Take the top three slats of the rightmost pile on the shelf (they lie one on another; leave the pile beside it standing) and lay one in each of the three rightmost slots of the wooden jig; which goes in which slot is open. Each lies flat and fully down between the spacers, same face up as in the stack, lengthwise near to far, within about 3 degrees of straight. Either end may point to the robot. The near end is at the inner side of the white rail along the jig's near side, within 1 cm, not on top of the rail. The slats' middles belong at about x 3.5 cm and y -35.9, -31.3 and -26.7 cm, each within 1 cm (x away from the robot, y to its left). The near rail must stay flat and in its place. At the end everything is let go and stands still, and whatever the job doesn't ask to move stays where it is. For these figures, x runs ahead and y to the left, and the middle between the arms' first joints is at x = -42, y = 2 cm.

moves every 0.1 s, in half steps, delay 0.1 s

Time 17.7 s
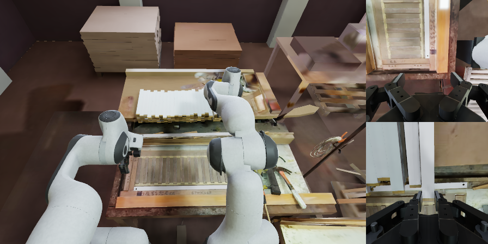C551 R565721445500600499600500502021e551632327 L441706355499600498502498400085e442621238

R518482432
R523486411
R526488399
R527490390
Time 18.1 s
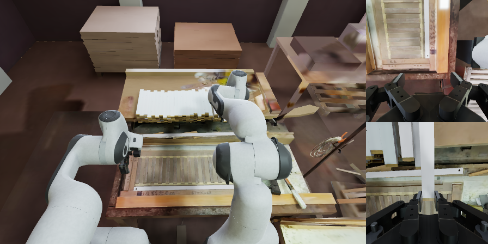C551 R570717428500600499600500502021e554623314 L441706355499600498502498400085e442621238

R528492392
R529496394
R529498394
R530502393
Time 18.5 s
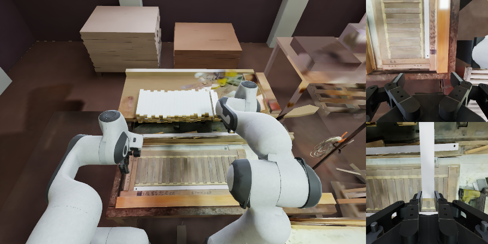C551 R576715406500600499600500502021e560616294 L441706355499600498502498400085e442621238

R531506395
R534514396
R532518397
R533530400
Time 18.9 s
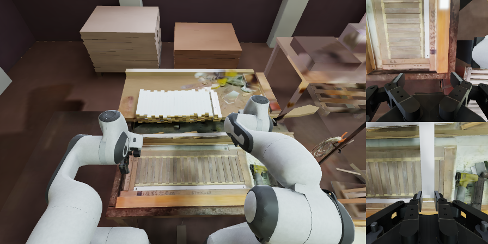C551 R582718385500600499600500502021e566614274 L441706355499600498502498400085e442621238

R533540405
R533562420
R528578431
R522594452500498500490
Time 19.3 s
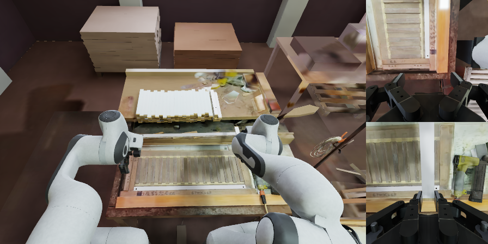C551 R589729367500600499600500502021e568615264 L441706355499600498502498400085e442621238

R519602467
R516608485497500499490
R512612493
R504606500
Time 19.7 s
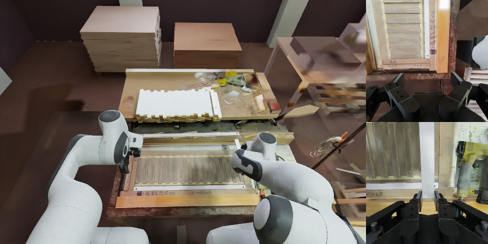C551 R592751361500600497600500502021e568614275 L441706355499600498502498400085e442621238

R503602501
R504586500
R503572503
R500548506498500501490
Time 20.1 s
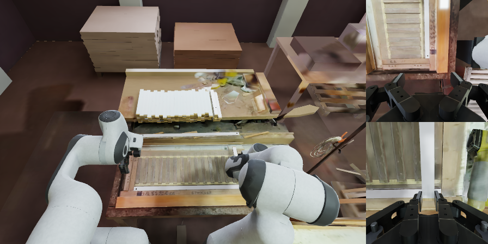C551 R592769361500600498600500502021e564616296 L441706355499600498502498400085e442621238

R500534504
R501514504
R503504501
hold
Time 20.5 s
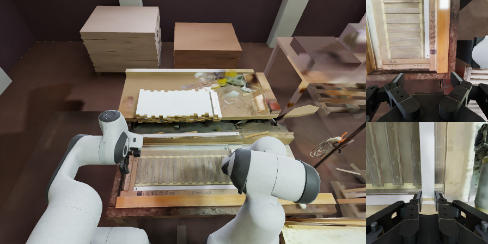C551 R592773361500600497600500502021e561619305 L441706355499600498502498400085e442621238

hold
hold
R500510506
R501520513
R503526512
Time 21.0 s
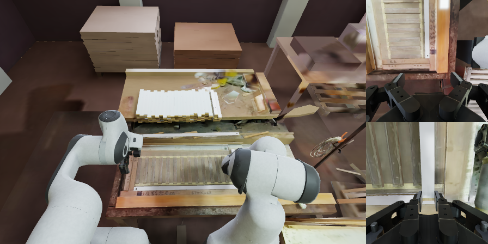C551 R592774362500600497600500502021e561619306 L441706355499600498502498400085e442621238

R502524506
R503514501
R502510499
R501508502
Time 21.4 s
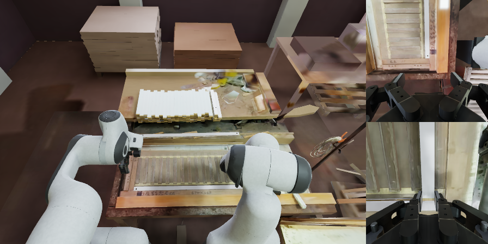C551 R592778363500600497600500502021e560621311 L441706355499600498502498400085e442621238

R501506502
R501502502500500500514
R503500501500500500514
R502500499500500500514
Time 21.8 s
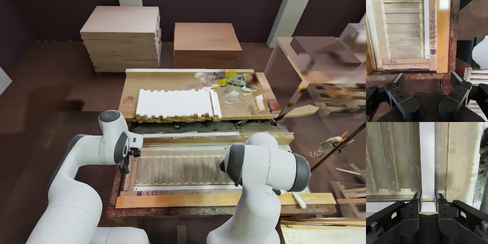C551 R592778363500600497600500502030e560622312 L441706355499600498502498400085e442621238

R500500500500500500505
hold
hold
R500488500
R500476500
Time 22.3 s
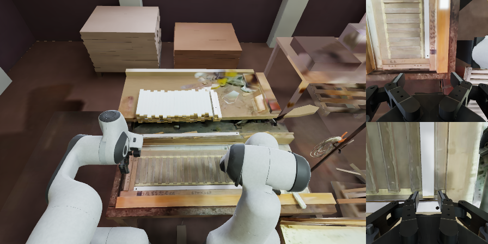C551 R592778363500600497600500503035e561621310 L441706355499600498502498400085e442621238

R497450503
R496436506
R489416515
R484404519499500503500
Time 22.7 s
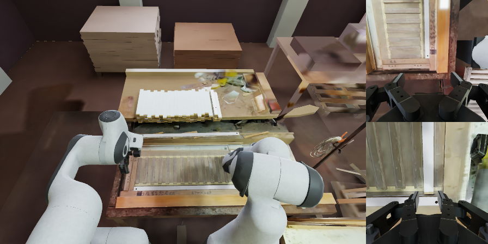C551 R591766365500600497600500503035e563617297 L441706355499600498502498400085e442621238

R471396531499500507540
R465396538498502512540
R457404548498502512540
R451408554499500513538
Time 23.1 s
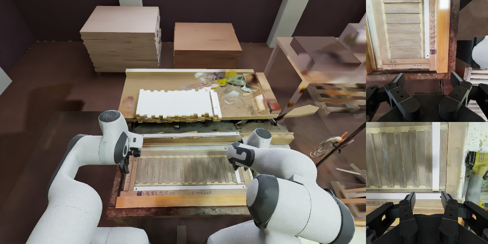C551 R585745373493600497600507502056e567614282 L441706355499600498502498400085e442621238

R445416561501500513528
R446420565499500513519
R443430572499500513510
R444436581499502513500
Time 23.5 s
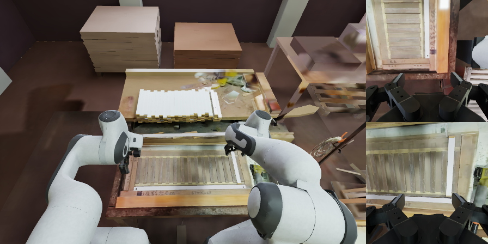C551 R573728386483599498599517502085e566614282 L441706355499600498502498400085e442621238

R447446588499500513500
R447448588499500513500
R452454597499500513500
R454460600501500513500
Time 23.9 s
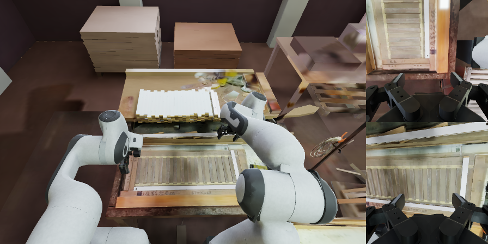C551 R562717405474597499597526502085e561616295 L441706355499600498502498400085e442621238

R459472607499500513500
R464476609499500513500
R474482612499500513500
R480486611499500513500
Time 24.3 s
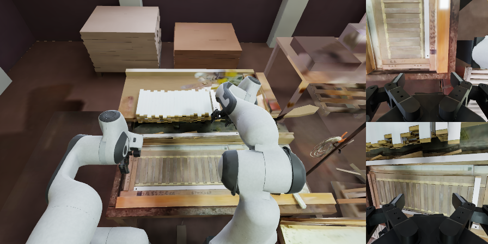C551 R554712427465594499594535502085e554622313 L441706355499600498502498400085e442621238

R486492594499500513500
R491496579499500513500
R496496555500500511500
R499498541500500506500
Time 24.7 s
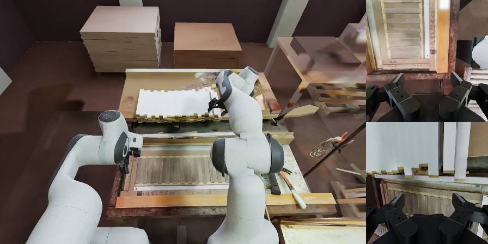C551 R552711443457590499590543502085e553632327 L441706355499600498502498400085e442621238

R499498520
R498498505
hold
hold
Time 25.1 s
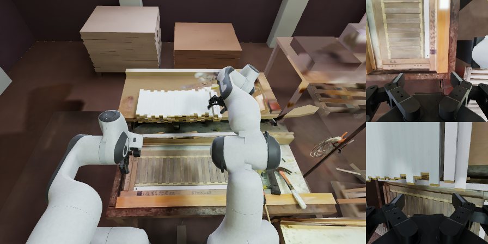C551 R552711446456590499590544502085e553634331 L441706355499600498502498400085e442621238

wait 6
R504510500499500487500
R510520498500500474500
R522532500502500467500
R534536499502500467500
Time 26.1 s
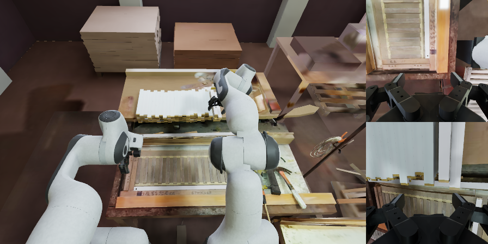C551 R554715445470595499595530502085e551634330 L441706355499600498502498400085e442621238

R552530501501502470460
R549522504501502470460
R535512506501500470460
R526510505500500468463
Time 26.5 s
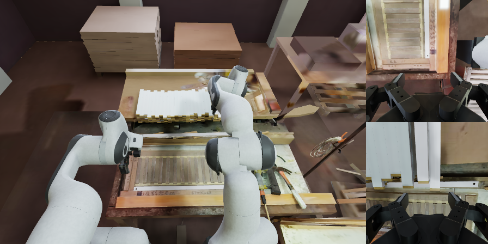C551 R563719446491600499600509502062e548634330 L441706355499600498502498400085e442621238

R512504504501500480473
R503502503501500493483
R504500500501500502493
hold
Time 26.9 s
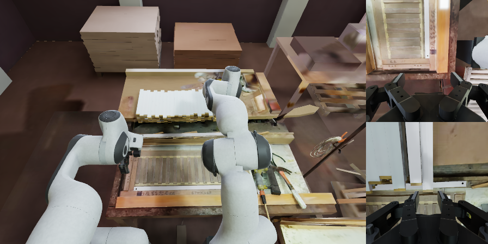C551 R565720446500600500600500502035e545634329 L441706355499600498502498400085e442621238

hold
hold
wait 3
R498512501
R496524501
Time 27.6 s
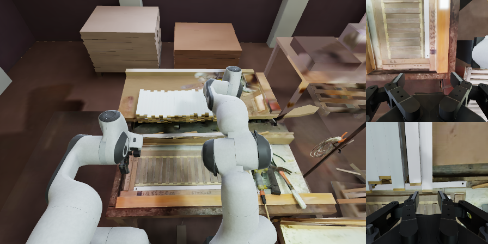C551 R565720446499600499600501502035e546635330 L441706355499600498502498400085e442621238

R498530505
R499528507
R500518506
R501512508
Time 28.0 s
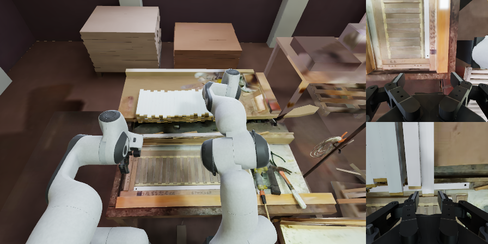C551 R564726446500600499600500502035e545636331 L441706355499600498502498400085e442621238

R500506506
R500502504
R499500503500500500475
R499500503500500500475
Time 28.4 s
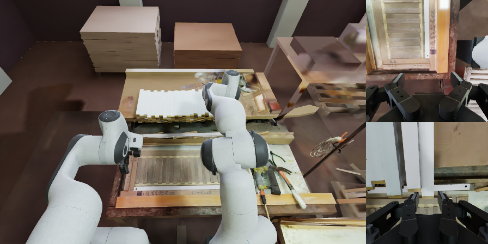C551 R564726447500600500600500502032e545636332 L441706355499600498502498400085e442621238

R499500503500500500478
R501500502500500500488
R500500500500500500489
R500500500499500498489
R500500500499500498489
R502494499
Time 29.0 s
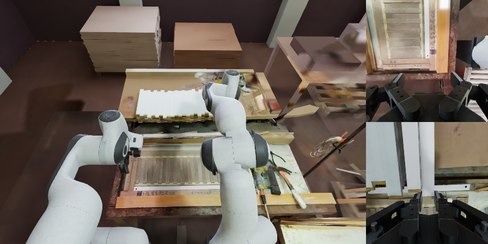C551 R564726447500600500600500502021e545636332 L441706355499600498502498400085e442621238

R503488497
R506480483
R507474469
R511474442
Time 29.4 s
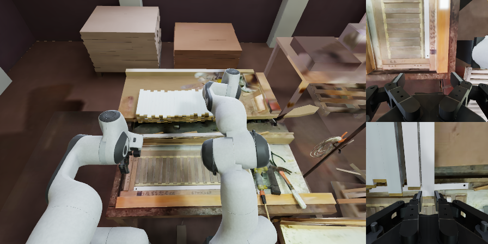C551 R565723445500600499600500502021e546633328 L441706355499600498502498400085e442621238

R512478426
R515484402
R517486387
R519488380
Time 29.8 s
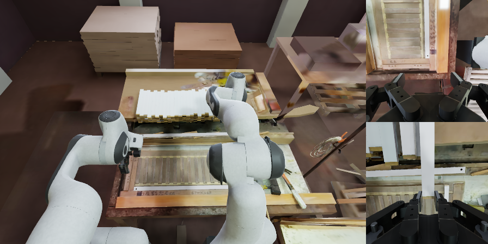C551 R568719427500600499600500502021e551623313 L441706355499600498502498400085e442621238

R518490383
R519496385
R518500383
R518506383
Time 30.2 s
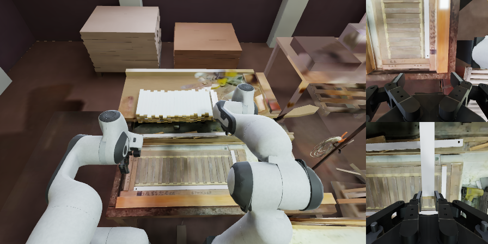C551 R572718403500600499600500502021e562615291 L441706355499600498502498400085e442621238

R519508385
R519520387
R520528389
R518550400
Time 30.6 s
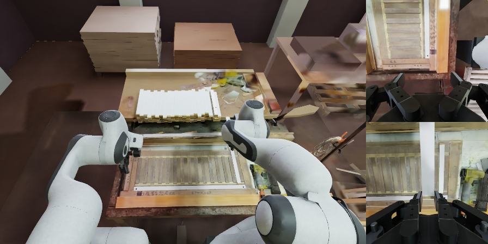C551 R576721380500600499600500502021e572615270 L441706355499600498502498400085e442621238

R517566409
R514590432
R510602451500500500490
R507612474
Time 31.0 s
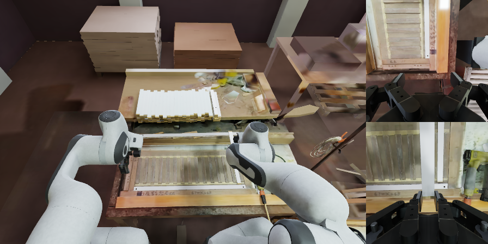C551 R580737364500600499600500502021e574616264 L441706355499600498502498400085e442621238

R506616487
R503614497
R499610498499498503490
R499592503
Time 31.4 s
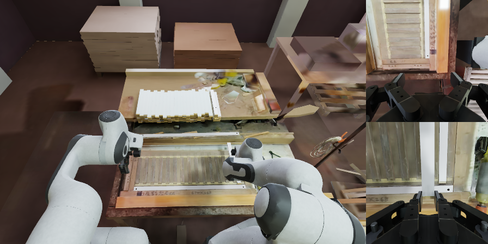C551 R581761361500600497600500502021e568615283 L441706355499600498502498400085e442621238

R498576505
R498550505
R498536501500500500490
R499514503
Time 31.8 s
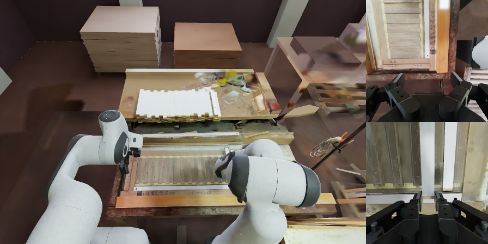C551 R581773362500600497600500502021e558617301 L441706355499600498502498400085e442621238

hold
hold
hold
hold
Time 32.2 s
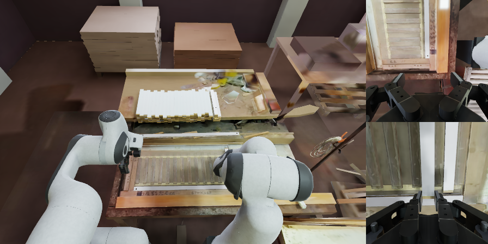C551 R581773362500600497600500502021e557618304 L441706355499600498502498400085e442621238

hold
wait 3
R499510498
R499522498
R499526498
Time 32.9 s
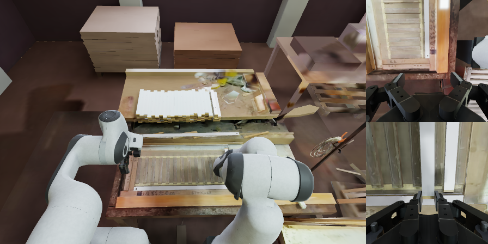C551 R581775361500600497600500502021e556618305 L441706355499600498502498400085e442621238

R499522503
R498512505
R501510502
R501510502
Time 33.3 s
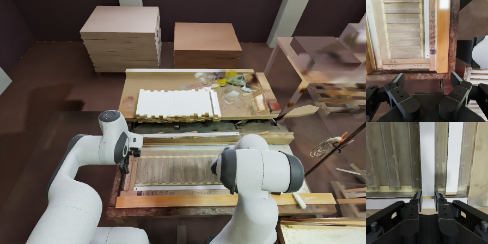C551 R581778361500600497600500502021e554620309 L441706355499600498502498400085e442621238

R499506503
R499502503500500500514
R500500500500500500514
R500502500500500500514
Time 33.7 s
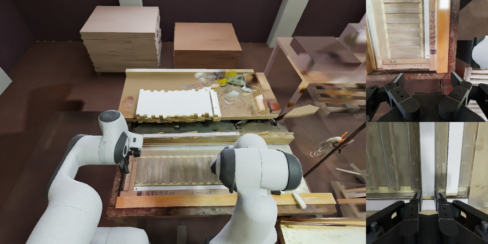C551 R581778362500600497600500503030e554621310 L441706355499600498502498400085e442621238

R500502500500500500505
hold
hold
R500488500
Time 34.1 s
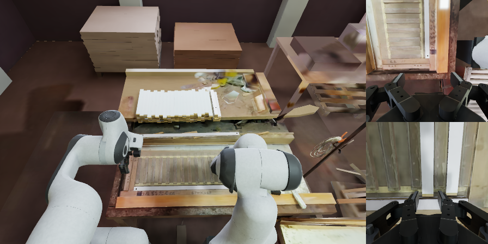C551 R581778362500600497600500503035e555620309 L441706355499600498502498400085e442621238

R500474500
R497450503
R493438505
R493418514
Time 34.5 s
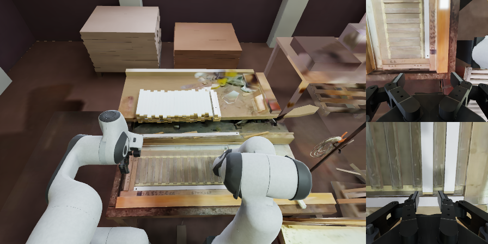C551 R580770363500600498600500503035e560617299 L441706355499600498502498400085e442621238

R490406519499500503500
R482396531499500507540
R476398538498502512540
R468406549498500512540
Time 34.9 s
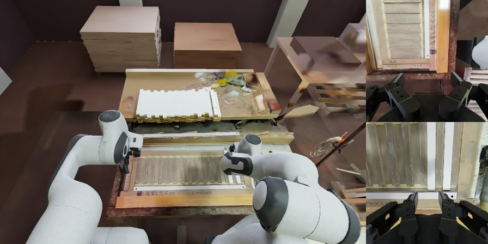C551 R577750369495600498600505502047e572615280 L441706355499600498502498400085e442621238

R463410553499500513538
R460416561499500513528
R458420568499500513519
R459430576499500513510
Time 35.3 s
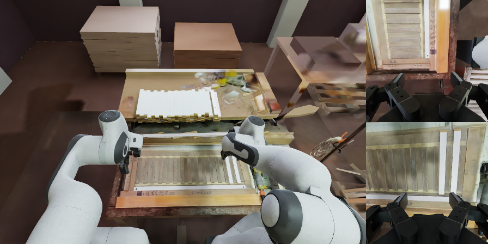C551 R569732382486599499599514502084e573615279 L441706355499600498502498400085e442621238

R460440583497500514500
R463448590497500514500
R462452595499500513500
R466460598499500513500
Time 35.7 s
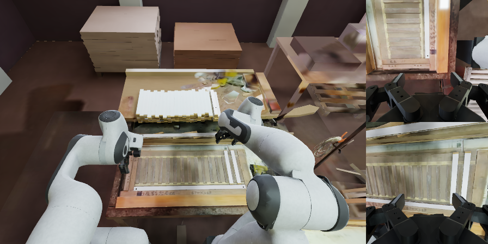C551 R561720401477597499597523502085e564615291 L441706355499600498502498400085e442621238

R468466599499500513500
R474472607499500513500
R477476610499500513500
R485484607499500513500
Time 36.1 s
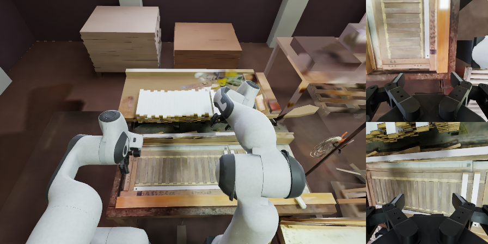C551 R554715422468595499595532502085e551621310 L441706355499600498502498400085e442621238

R486486605499498513500
R489490591500498515500
R494494576500500515500
R499498552500500511500
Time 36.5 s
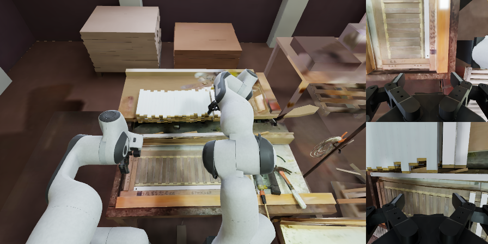C551 R552714441459591499591541502085e546632327 L441706355499600498502498400085e442621238

R498496538
R496496517
R498496505
R501498497
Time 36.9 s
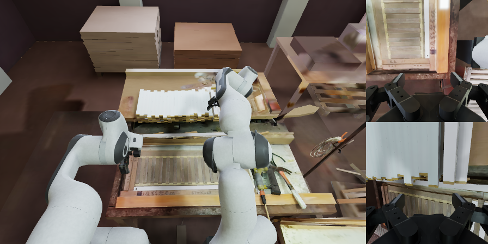C551 R552714446457590499590543503085e547637332 L441706355499600498502498400085e442621238

R501496497
hold
hold
hold
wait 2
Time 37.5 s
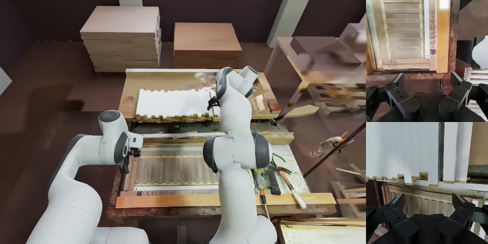C551 R552713445457590499590543502085e547638333 L441706355499600498502498400085e442621238

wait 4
R501502514
R502504527
R505512550
R505518561
R504530559
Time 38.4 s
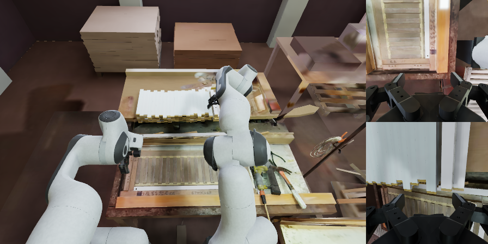C551 R553716453457590499590543502085e549643338 L441706355499600498502498400085e442621238

R503538551499500503500
R501536530
R500528515
R497522503
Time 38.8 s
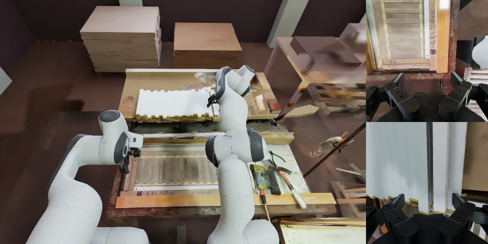C551 R554723459456590498590544502085e552652345 L441706355499600498502498400085e442621238

R497526503
R499522498
R499512498
R497502488
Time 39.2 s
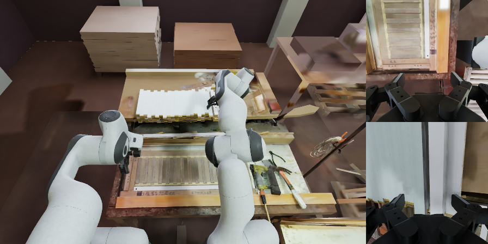C551 R553726459456590498590544502085e551652345 L441706355499600498502498400085e442621238

R499500481
R500502474
R501506476
R501506482
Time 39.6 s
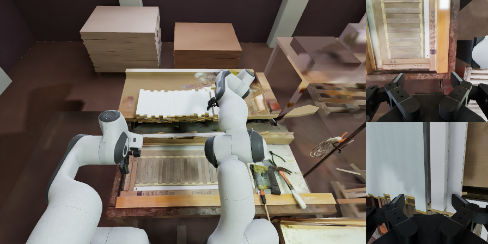C551 R553725455456590498590544502085e550648343 L441706355499600498502498400085e442621238

R500506489
R501488497
R502472499
R507468497501500487500
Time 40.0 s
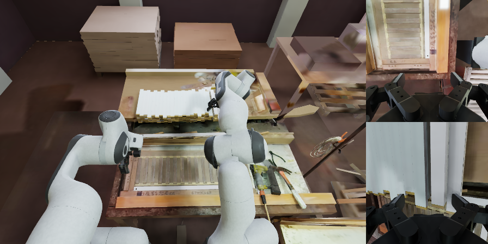C551 R553723454456590499590544502085e549646340 L441706355499600498502498400085e442621238

R514476492500500474500
R521490483502500467500
R529494475500502468500
R543498468501502470460
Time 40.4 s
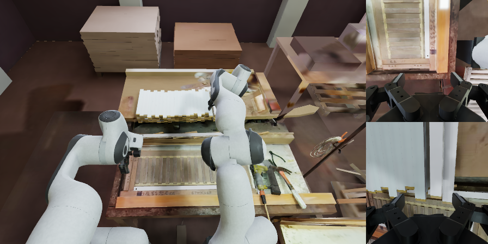C551 R558719451475597499597525502085e545641336 L441706355499600498502498400085e442621238

R541502468501500470460
R525506477502500467460
R517508484502500467464
R506502493501500482473
